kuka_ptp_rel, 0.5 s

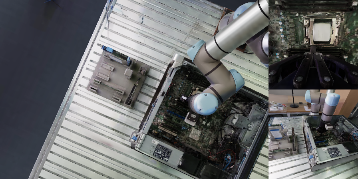R joints 62 -90 138 -138 -90 154, 379 -50 50, 0 0 -100, 2 100 0, 0. Camera 481 -278 1494, -4 -2 -100, -40 92 0

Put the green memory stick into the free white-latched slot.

PTP_REL {A1 0.00, A2 0.06, A3 -0.02, A4 -0.03, A5 0.00, A6 0.00}
